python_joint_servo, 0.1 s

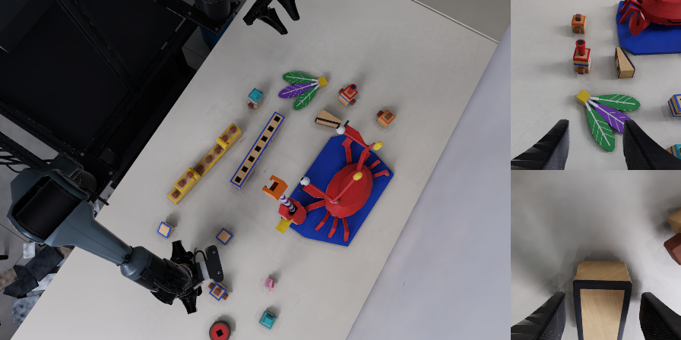R joints -2 117 -66 2 46 -54, 352 -333 22, 0 0 -100, 75 -66 0, 51. L joints -6 38 -26 -5 31 5, 232 279 203, 77 -7 -63, -10 -99 -1, 41. Camera 453 -195 964, -12 18 -98, 84 55 0
right.servo_j([-0.039, 2.041, -1.158, 0.026, 0.794, -0.943])
right.gripper.move(0.051)
left.servo_j([-0.099, 0.661, -0.449, -0.084, 0.534, 0.092])
left.gripper.move(0.041)

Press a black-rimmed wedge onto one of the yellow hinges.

right.servo_j([-0.037, 2.045, -1.150, 0.020, 0.781, -0.938])
right.gripper.move(0.048)
left.gripper.move(0.042)
